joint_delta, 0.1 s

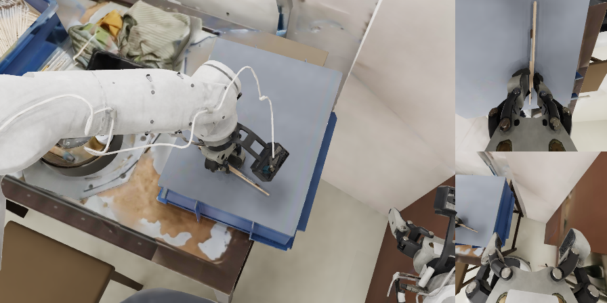R joints -67 -42 81 -136 -50 31 76, 454 -241 300, 81 13 -57, 15 -99 -1, 120. L joints -28 -73 49 -77 12 -45 -25, 467 116 145, -3 -17 -99, -98 19 0, 7. Camera 180 -4 996, 34 14 -93, 38 -92 0

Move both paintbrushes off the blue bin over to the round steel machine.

R475503502492493489473500 L482513503479494497495494
